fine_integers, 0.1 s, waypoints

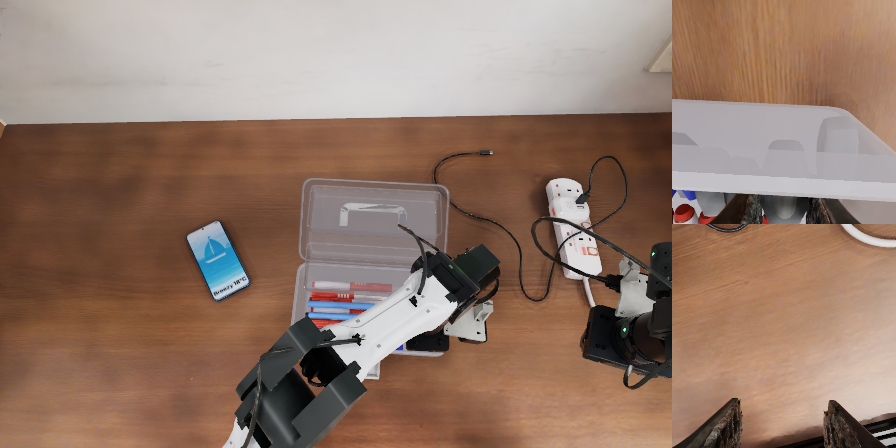R 211 -318 177, 14 -5 -99, -31 -95 0, 38. L 271 -82 41, 3 1 -100, -100 6 -3, 20. Camera 58 47 878, 45 1 -89, 0 -100 -2
21080,-31849,17704,30688,-4840,2342,3838,27066,-8218,4063,-21267,22690,-225,1990

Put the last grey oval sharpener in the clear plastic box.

21134,-31846,17757,30701,-4944,2322,3842,27021,-8289,4132,-21298,22656,-213,2510
